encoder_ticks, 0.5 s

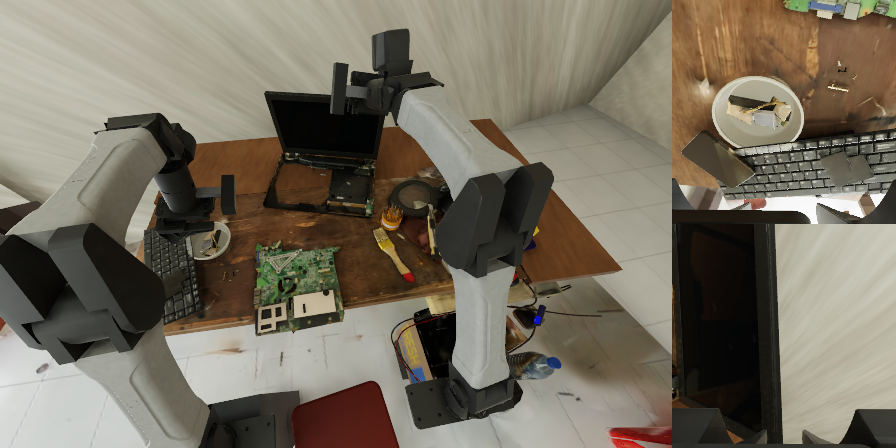R joints 7 129 130 -27 3 -77, 643 -205 270, 90 6 -44, 44 -18 88, 31. L joints 1 123 117 -84 -12 87, 407 318 137, -1 20 -98, -100 -8 0, 58. Camera 55 3 587, 56 -9 -82, -17 -99 -1
2125,3511,3525,1738,2080,1172,31,2065,3444,3375,1091,1916,3037,58

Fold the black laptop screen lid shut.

2132,3531,3556,1738,2051,1153,31,2065,3444,3375,1091,1916,3037,58
